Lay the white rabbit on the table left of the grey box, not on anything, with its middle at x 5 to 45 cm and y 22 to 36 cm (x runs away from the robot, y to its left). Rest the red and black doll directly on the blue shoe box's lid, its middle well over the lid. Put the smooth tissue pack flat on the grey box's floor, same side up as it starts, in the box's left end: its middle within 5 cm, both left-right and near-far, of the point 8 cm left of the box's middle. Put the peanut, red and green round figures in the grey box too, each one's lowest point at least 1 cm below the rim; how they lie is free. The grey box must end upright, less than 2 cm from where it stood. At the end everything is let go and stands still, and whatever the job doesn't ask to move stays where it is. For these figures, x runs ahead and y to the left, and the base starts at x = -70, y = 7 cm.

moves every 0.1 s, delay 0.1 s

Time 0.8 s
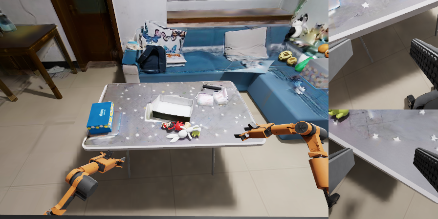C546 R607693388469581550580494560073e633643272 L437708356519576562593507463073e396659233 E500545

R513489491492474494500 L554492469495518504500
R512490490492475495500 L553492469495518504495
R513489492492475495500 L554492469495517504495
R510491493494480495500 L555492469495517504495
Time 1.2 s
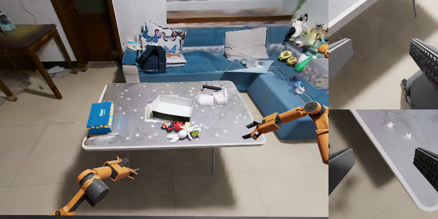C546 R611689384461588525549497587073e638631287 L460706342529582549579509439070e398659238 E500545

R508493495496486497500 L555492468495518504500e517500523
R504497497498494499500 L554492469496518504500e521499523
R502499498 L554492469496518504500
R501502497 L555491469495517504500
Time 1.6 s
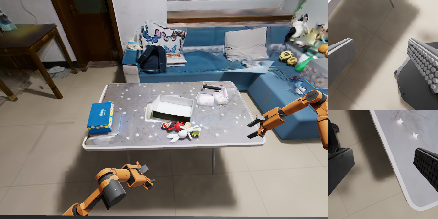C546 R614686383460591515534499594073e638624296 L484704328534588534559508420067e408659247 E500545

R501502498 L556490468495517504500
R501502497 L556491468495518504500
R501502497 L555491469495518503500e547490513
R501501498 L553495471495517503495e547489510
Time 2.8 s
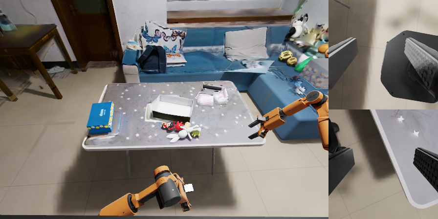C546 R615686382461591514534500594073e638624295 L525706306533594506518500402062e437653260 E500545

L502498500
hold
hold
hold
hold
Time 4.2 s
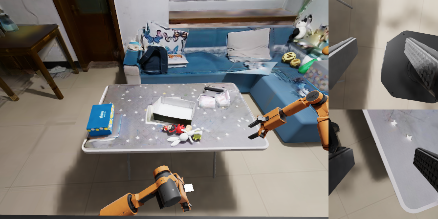C545 R615681382461591515536500593073e636618294 L524700306533594505516500401062e435647262 E500545

B520495504
B520495504
B520496505
B519496505
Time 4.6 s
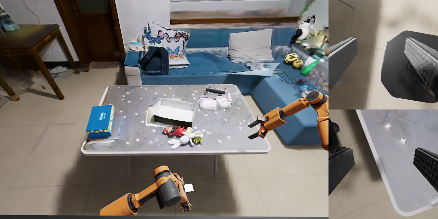C545 R616680381461591515535500594073e638618294 L526699305533594506517500401062e438646260 E500545

B519496505
B519495504
B519495504
B519495504
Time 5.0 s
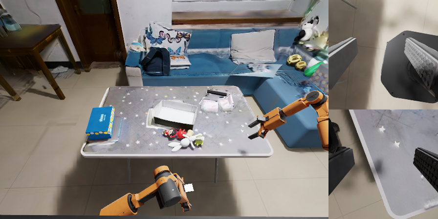C545 R615680382461591515536500593073e637618294 L525700306533594505516500401062e436647262 E500545

B519495505
B519495505
B519495505
B520496504
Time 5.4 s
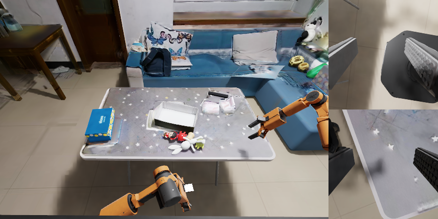C545 R619678379461591515535500594073e640616292 L529698303533594505517500401062e440645258 E500545

B520496504
B520496504
B519495505
B519495505
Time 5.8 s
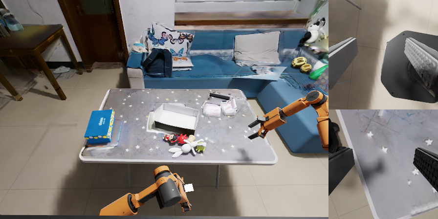C545 R615673383461591515536500593073e636611295 L525693308533594505516500401062e436640264 E500545

B519495505
B519495505
B519495504
B519495504
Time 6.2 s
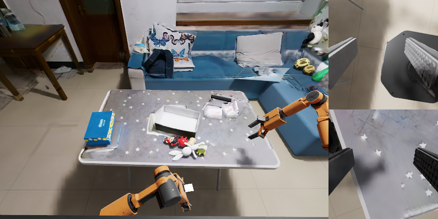C545 R615680382461591515535500594073e637618295 L525699306533594506517500401062e436647261 E500545

B519496505
B519496505
B520496505
B520495504
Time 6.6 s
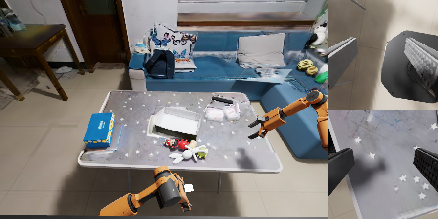C545 R616680380461591515535500594073e638618293 L526700304533594505517500401062e437647259 E500545

B520495504
B519495504
B519495505
B519495505
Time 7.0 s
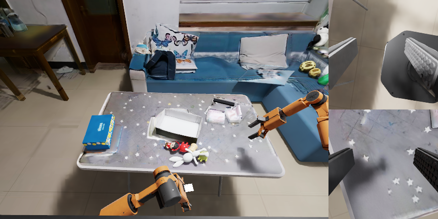C545 R616677386461591515535500594073e638615299 L526696310533594505517500401062e438643265 E500545

B519495505
B519496505
B519496505
B519496504
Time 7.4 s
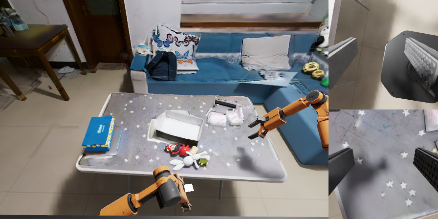C545 R616680381461591515536500593073e637618294 L525700306533594505516500401062e436647262 E500545

B519495504
B519495504
B519495505
B519495505
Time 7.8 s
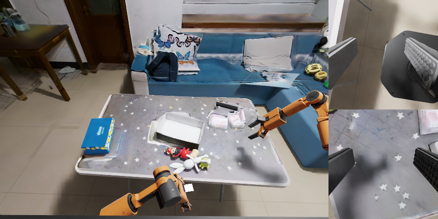C545 R616681383461591514534500594073e638619296 L526701306533594506518500402062e438648260 E500545

B519495505
B520495505
B520495505
B520496504
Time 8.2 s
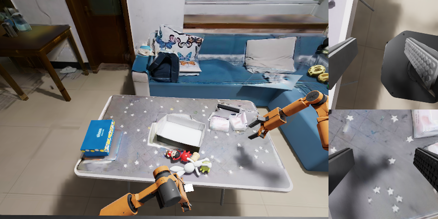C545 R612681384461591515537500593073e633619296 L521700309533594505515500401062e432647266 E500545

B519496504
B519496504
B519495505
B519495505
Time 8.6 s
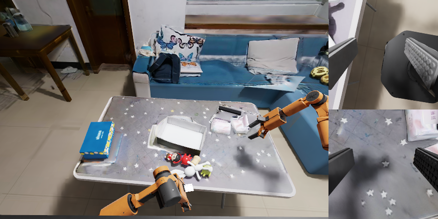C545 R616678379461591515536500593073e637616292 L525698304533594505516500401062e437645260 E500545

B519495505
B519495505
B519495504
B519495504
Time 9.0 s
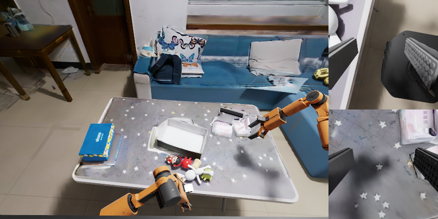C545 R616679383461591515535500594073e638617296 L526699307533594505516500401062e437646263 E500545

B519495505
B519495504
B519496505
B519496505
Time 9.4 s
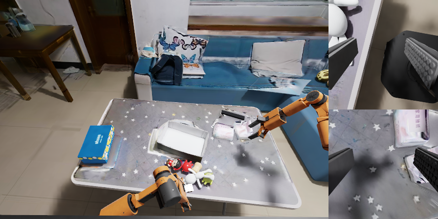C545 R615677380461591515536500593073e635614293 L524696306533594505515500401062e434643262 E500545

B519496505
B519495505
B520495504
B520495504
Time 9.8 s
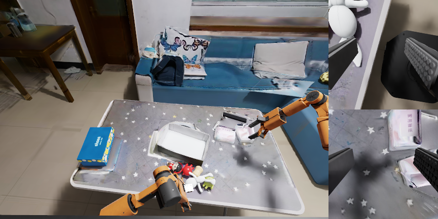C546 R617681383461591514533500594073e640618296 L528700305533594506518500402062e441647259 E500545

B520495504
B519495505
B519495505
B519495505
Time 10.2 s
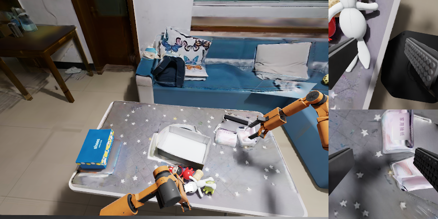C546 R614681379461591515536500593073e635618292 L523700304533594505515500401062e434647261 E500545

B519496505
B519496504
B519496504
B519496504
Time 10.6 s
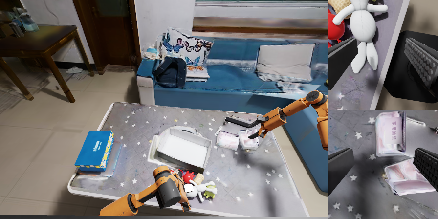C545 R614681383461591515535500594073e636619296 L524700307533594505517500401062e436647262 E500545

B519495505
B519495505
B519495505
B519495505
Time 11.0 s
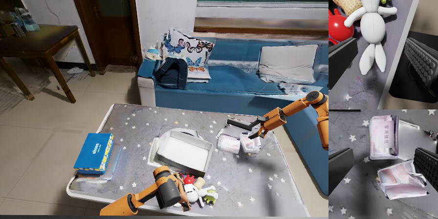C544 R616672382461591515535500594073e637610294 L525691306533594505516500401062e437639261 E500545

B514496503
B509497502
B505498501
hold
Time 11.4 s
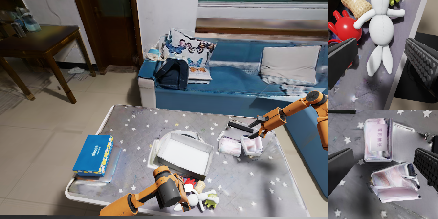C546 R610681381461591515536500593073e630619294 L519701306533594505515500401062e429648262 E500545

hold
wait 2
L504508500500499500500
L509516500500498500500
L513524500500497500500
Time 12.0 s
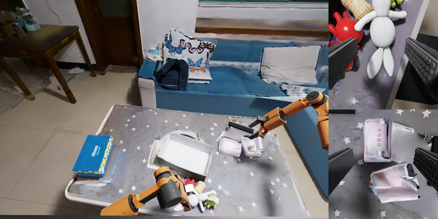C546 R610681381461591515536500593073e630619293 L520703306534594506516500401062e430648262 E500545

L516529501500496500500
L512525501
L508518501
L505516501
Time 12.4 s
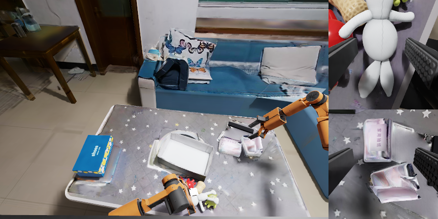C546 R610681381461591515536500593073e630619293 L525714306533594507520500402062e433647260 E500545

L505514501
L503507500500500500494e506499496
L500502500500500500494e504499496
L500500500500500500489
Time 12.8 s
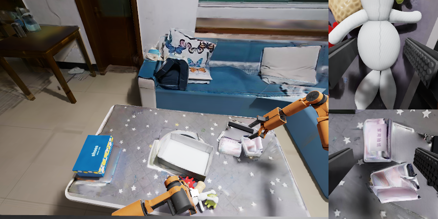C546 R610681381461591515536500593073e630619293 L527718307533594507520500402058e434647260 E500545

L500500500500500500489
L500500500500500500489
L500500500500500500489
L500500500500500500489
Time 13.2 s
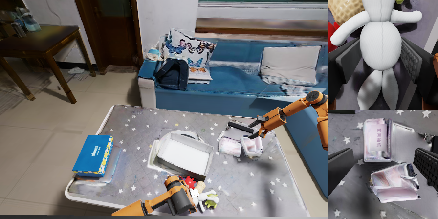C546 R610681381461591515536500593073e630619293 L527718307533594507520500402046e434647260 E500545

L500500500500500500494
L500500500500500500494
L500490500500500500494
L500481500500500500504
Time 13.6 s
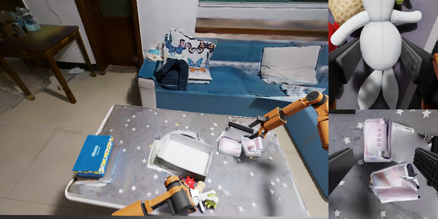C546 R610681381461591515536500593073e630619293 L527718307533594507520500402046e435647260 E500545

L500469500
L500459500
L500466500
L500476500
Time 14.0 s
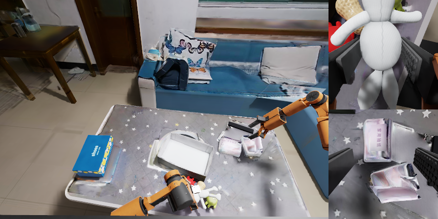C546 R610681381461591515536500593073e630619293 L527704307533594507520500402046e436646260 E500545

L501488500
L501497500
hold
hold
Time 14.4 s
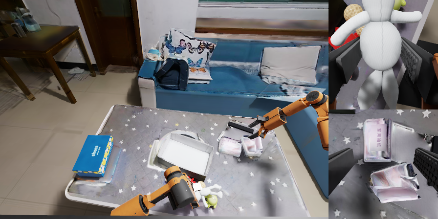C546 R610681381461591515536500593073e630619293 L527699307533594507520500402046e438645261 E500545

L497491502500499500500
L494482504499498501500
L476488516498493502500
L458497528498488503500
L450501532497486504500
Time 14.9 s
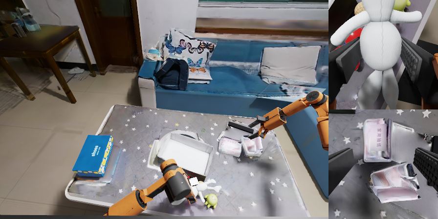C546 R610681381461591515536500593073e630619293 L520694311531595507528498404046e437645264 E500545

L449500532497486505500e475501522
L449500533497485505500e472500526
L449500534498486504500
L448500534498486504500
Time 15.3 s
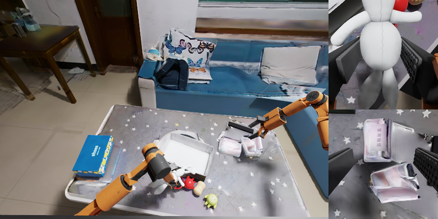C546 R610681381461591515536500593073e630619293 L498695326522597509549497413046e427645272 E500545

L448499533497485504500e473495525
L449499533497485504500e470492529
L448499534497486505500
L449499533497485505500
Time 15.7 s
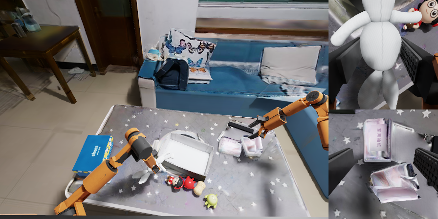C546 R610681381461591515536500593073e630619293 L476695341514599509567497426046e417643281 E500545

L449499533497485504500
L450503532497486504500e474488523
L452506531497486504500e474487523
L467524521498491503500
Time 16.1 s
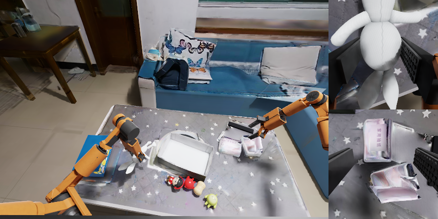C546 R610681381461591515536500593073e630619293 L454696355506600506582499443046e409640289 E500545

L484539511500496501500
L493541503
L498536500
L500526499
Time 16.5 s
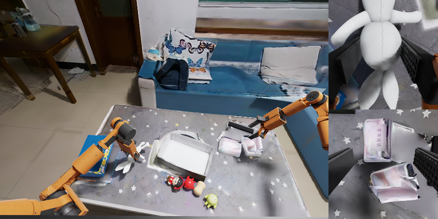C546 R610681381461591515536500593073e630619293 L448710360504600506586500449046e405639290 E500545

L500519500e496499501
L500509500500500500517e494498503
L499501499500500500517
L499499500500500500513
